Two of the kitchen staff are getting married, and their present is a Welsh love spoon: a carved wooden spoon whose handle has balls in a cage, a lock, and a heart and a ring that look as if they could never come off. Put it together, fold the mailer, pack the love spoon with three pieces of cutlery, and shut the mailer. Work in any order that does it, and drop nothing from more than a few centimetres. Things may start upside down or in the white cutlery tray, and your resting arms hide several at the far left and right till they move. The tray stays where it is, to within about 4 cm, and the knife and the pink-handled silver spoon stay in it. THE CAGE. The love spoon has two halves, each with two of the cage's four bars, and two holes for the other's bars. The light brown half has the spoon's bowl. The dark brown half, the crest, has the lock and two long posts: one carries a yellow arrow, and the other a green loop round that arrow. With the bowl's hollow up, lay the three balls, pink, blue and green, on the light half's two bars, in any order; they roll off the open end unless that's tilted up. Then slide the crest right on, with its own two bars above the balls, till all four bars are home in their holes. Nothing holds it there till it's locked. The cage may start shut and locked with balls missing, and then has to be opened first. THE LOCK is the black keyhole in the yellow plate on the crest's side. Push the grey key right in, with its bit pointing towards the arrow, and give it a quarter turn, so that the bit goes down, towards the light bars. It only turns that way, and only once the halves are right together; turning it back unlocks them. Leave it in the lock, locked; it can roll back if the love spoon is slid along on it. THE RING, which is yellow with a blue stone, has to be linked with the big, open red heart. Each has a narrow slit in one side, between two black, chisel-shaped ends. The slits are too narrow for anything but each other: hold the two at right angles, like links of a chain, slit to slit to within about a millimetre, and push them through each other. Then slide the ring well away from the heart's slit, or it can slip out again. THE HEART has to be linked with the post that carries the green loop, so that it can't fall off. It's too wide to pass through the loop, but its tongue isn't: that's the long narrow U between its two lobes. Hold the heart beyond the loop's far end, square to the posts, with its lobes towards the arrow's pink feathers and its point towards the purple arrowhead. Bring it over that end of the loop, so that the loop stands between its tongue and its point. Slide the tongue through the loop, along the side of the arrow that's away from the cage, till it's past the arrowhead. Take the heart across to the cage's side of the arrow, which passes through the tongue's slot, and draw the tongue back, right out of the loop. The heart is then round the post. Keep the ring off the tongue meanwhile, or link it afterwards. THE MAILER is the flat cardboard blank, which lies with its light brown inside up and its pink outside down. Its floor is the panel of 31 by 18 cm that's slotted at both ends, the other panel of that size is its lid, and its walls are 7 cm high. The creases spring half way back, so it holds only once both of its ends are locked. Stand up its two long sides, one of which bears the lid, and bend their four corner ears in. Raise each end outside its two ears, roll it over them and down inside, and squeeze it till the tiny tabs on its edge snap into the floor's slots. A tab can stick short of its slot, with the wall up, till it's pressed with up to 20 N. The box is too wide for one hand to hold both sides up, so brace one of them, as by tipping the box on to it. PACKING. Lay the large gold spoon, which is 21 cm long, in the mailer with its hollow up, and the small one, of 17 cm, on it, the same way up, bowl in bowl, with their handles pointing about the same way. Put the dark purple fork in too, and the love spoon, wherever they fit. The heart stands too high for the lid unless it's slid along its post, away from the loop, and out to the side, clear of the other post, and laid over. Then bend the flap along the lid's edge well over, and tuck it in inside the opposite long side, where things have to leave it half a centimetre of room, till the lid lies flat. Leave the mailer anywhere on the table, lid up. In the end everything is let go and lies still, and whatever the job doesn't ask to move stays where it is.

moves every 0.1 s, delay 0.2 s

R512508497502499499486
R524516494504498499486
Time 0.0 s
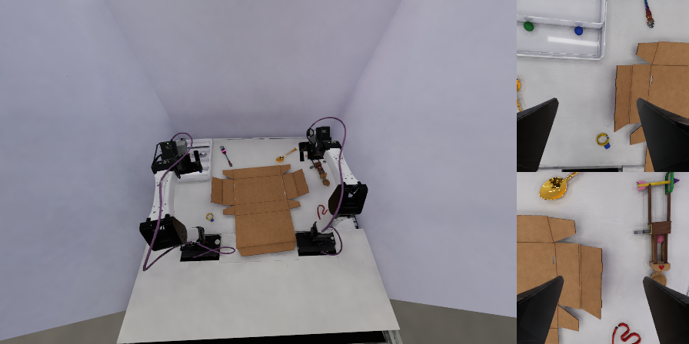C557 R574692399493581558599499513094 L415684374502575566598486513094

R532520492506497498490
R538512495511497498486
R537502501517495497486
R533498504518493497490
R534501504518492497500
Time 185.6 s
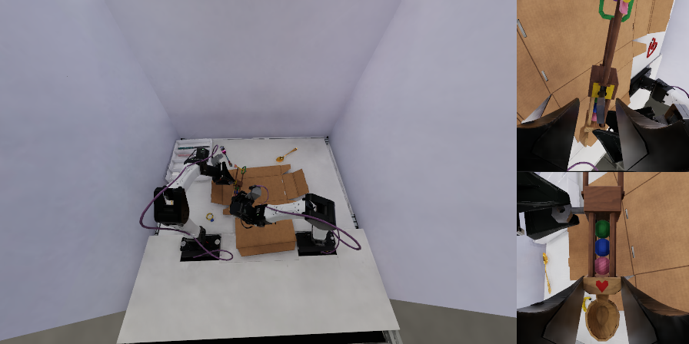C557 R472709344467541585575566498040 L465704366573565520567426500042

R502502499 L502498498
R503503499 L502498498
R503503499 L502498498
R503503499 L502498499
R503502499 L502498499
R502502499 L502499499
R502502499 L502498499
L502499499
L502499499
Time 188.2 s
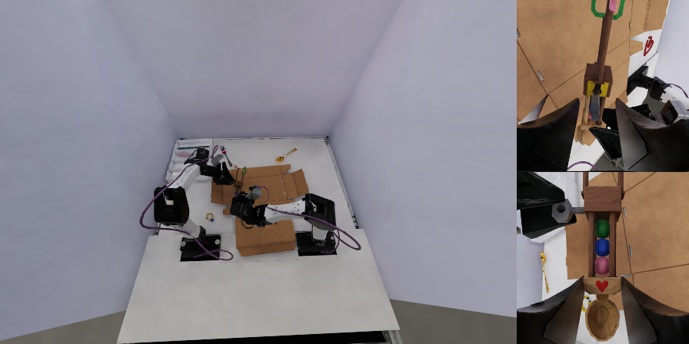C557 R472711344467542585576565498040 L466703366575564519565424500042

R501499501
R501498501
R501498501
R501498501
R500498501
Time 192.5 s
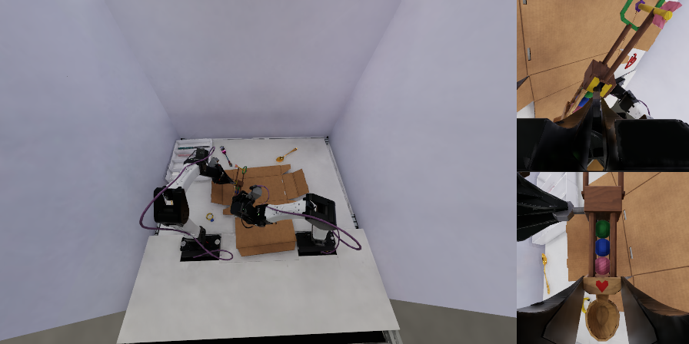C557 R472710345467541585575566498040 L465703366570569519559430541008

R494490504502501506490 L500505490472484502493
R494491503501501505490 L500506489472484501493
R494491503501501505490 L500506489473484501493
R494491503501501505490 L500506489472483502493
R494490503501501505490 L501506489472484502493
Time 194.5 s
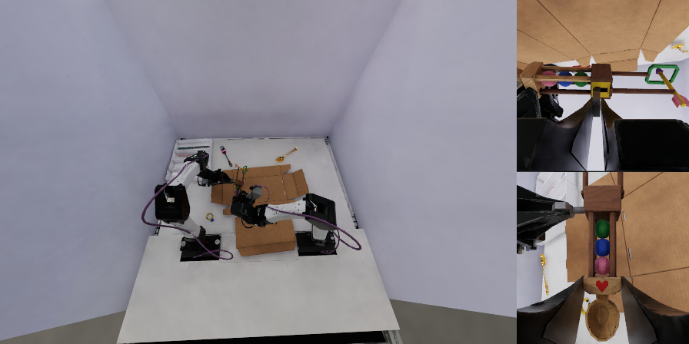C557 R473710345468540586576565498040 L465704364562578503506491599008

R499502497 L498504498494497502493
R499502497 L498504498494497502493
R499502497 L498504499494497502493
R499502498 L498504499494497502493
R499502498 L498504499494497502493
R499502498 L498504499494497502493
R499502498 L498504499494498501493
R499501498 L498503499495498501493
L499502499497499501493
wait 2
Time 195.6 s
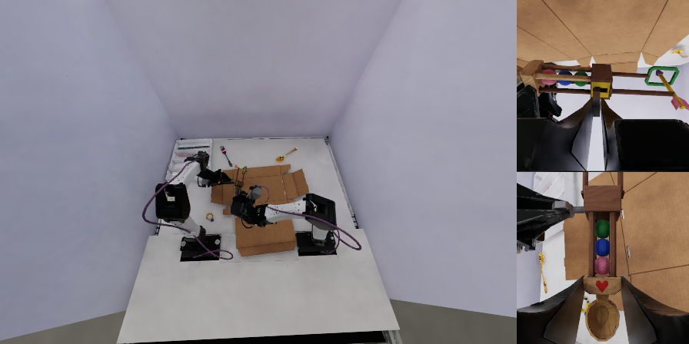C557 R473711344467542585576565498040 L465705364562578501505495600008

L499500500499499501530
L499500500499499501530
L499500500499499501526
hold
hold
hold
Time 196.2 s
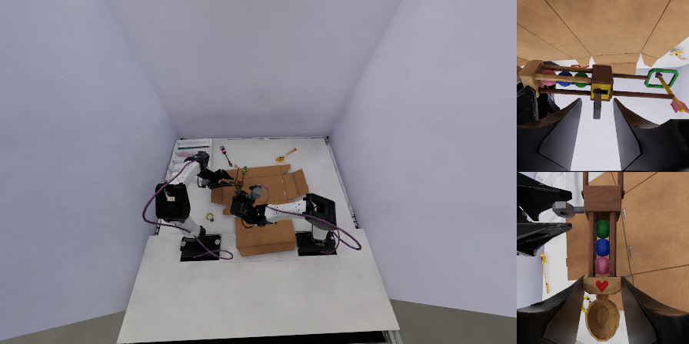C557 R473710344467542585576565497040 L465705363562578500503498600037

hold
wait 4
L496497501
L493493500
L491490500
L489489500
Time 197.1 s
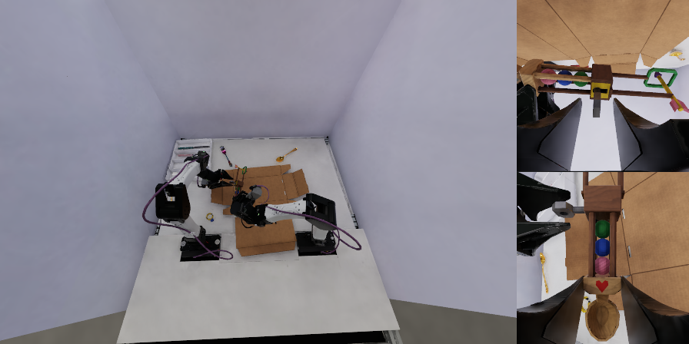C557 R473710344467542585576565497040 L464705364562579500503498600037

R513496506500499497490 L489490499
R526491511500499495490 L490492498
R538486516499498493490 L491493497
R536492515499499493490 L493495497
R538499514499497490490 L493495498
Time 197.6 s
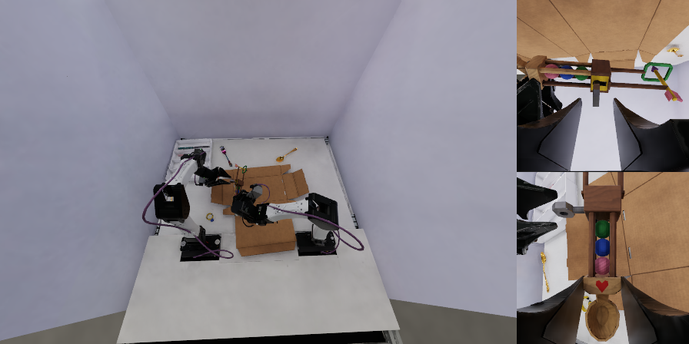C557 R475707346467542584576565498040 L462701364562579501503497600037

R539508511498496487490 L493494498
R546512512497495485490 L492493499
R538509511498497488490 L493495499
R536506510498496489490 L493495499
R537508510498495488490 L493495498
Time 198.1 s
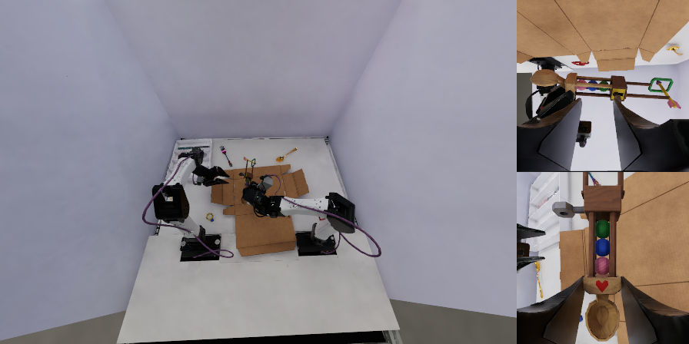C557 R489701353469544584580560498040 L460698364562579500503497600037

R544512512497494486490 L492493499
R537511511497496489490 L493495499
R535510509497495489490 L493495499
R534512508497494489490 L493495498
R541514511496494487490 L492494499
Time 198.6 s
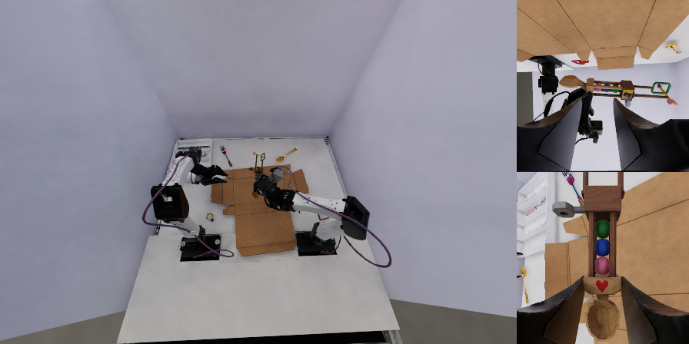C557 R502697360472546584584554499040 L458696364562579501503497600037

R535513509497495489490 L493496499
R533512508497494489490 L494499499
R533514507496493489490 L496501499
R540516511495493488490 L497502499
R533515509496495490490 L497502500
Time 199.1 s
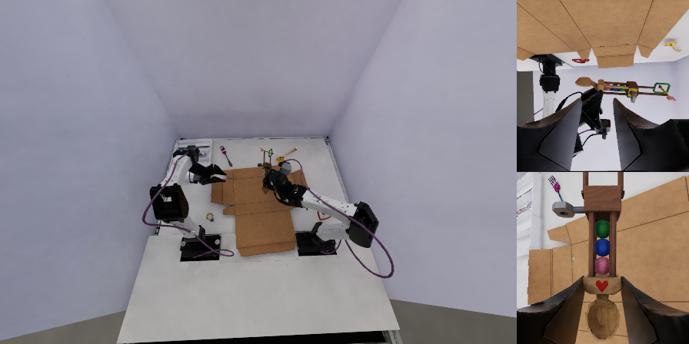C557 R515696366474549583589546501040 L457694364562579501503496600037

R530515507496493490490 L497502500
R529516507496492490490 L497502500
R536517510496492490490 L497502500
R531515509497494492490 L497502500
R529515507497493492490 L497502500
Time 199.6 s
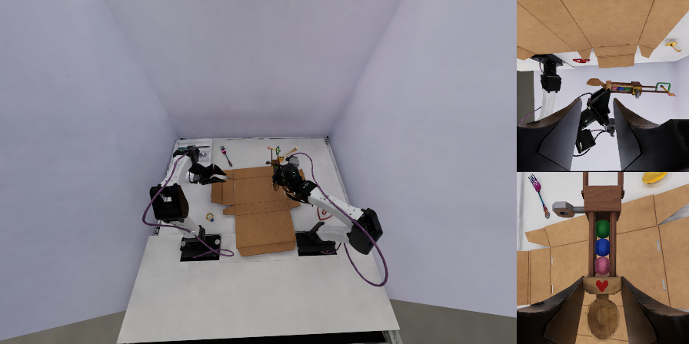C557 R529696372477553581593537502040 L457694364562579501504496600037

R528516507496491491490 L497502500
R534516511496491491490 L498502500
R528515509497494492490
R525514510497492493490
R524515512497491493490
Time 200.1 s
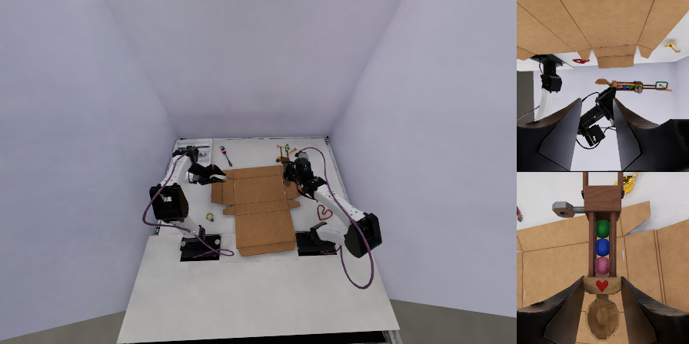C557 R544698378481557580596528502040 L456694364562579501503497600037

R532516516497491492490
R526514515497494493490
R523511516498492494490
R523508518499491494490
R530509522500491494490
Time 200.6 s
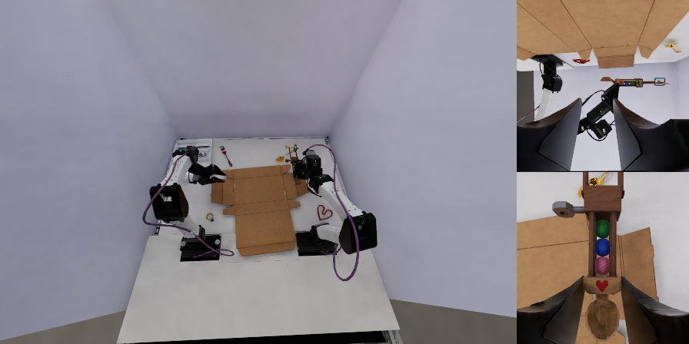C557 R558702382486562577598519503040 L456694364562579500503497600037

R526509519500494495490
R523510519500492495490
R523509521501491494490
R530509525502491494490
R526508522502494495490
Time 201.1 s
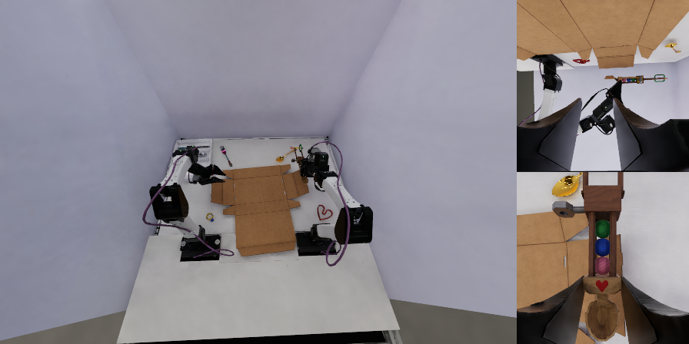C557 R570705387488565575599511507040 L456694364562579500503497600037

R525509522503493495490
R525508525503492495490
R532509529503492494490
R527508525503494495490
R526510523503493495490
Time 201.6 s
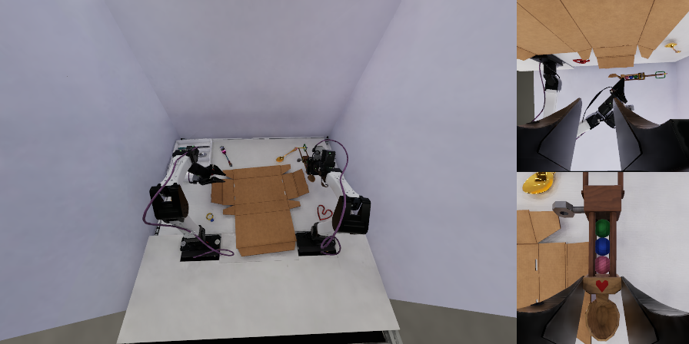C557 R582709392490568572599504510040 L456694364562579500503497600037

R526511523504492495490
R533514528503492494490
R528512524503494495490
R526516523503493495490
R523517522504492496490
